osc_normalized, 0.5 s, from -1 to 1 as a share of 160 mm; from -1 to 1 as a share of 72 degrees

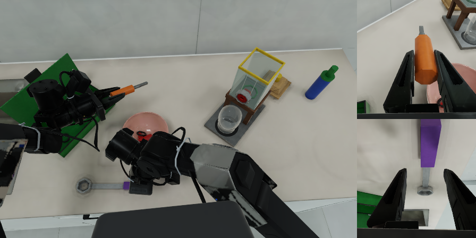R 264 104 65, 4 34 -94, -99 12 0, 39. L 484 134 181, 51 -83 -22, -83 -54 12, 22. Camera 98 -2 722, 47 -4 -88, -9 -100 0

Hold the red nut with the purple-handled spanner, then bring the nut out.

[-0.020, 0.093, -0.263, -0.002, -0.005, 0.008, 0.26, 0.000, 0.000, 0.000, 0.000, 0.000, 0.000, 1.00]
